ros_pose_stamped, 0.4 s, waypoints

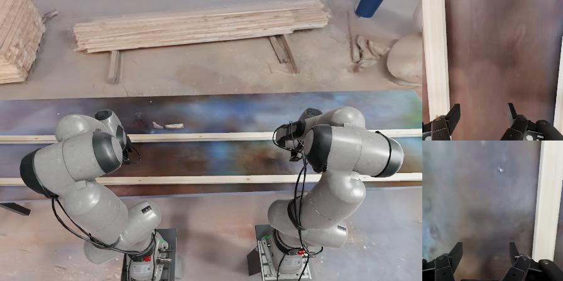R 415 -421 73, 0 0 -100, -100 1 0, 69. L 426 428 86, -2 0 -100, 100 -1 -2, 70. Camera -175 22 1178, 53 -2 -85, -4 -100 0
right_pose: {position: {x: 0.4153, y: -0.4213, z: 0.0734}, orientation: {x: -0.703, y: 0.711, z: 0.002, w: 0.000}}
right_gripper: {position: 0.0694}
left_pose: {position: {x: 0.4258, y: 0.4284, z: 0.0864}, orientation: {x: -0.710, y: -0.704, z: 0.006, w: 0.008}}
left_gripper: {position: 0.0698}

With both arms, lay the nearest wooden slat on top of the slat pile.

right_pose: {position: {x: 0.3285, y: -0.4235, z: 0.0788}, orientation: {x: -0.699, y: 0.716, z: 0.000, w: -0.003}}
right_gripper: {position: 0.0695}
left_pose: {position: {x: 0.3484, y: 0.4244, z: 0.0831}, orientation: {x: -0.717, y: -0.697, z: 0.000, w: 0.001}}
left_gripper: {position: 0.0695}
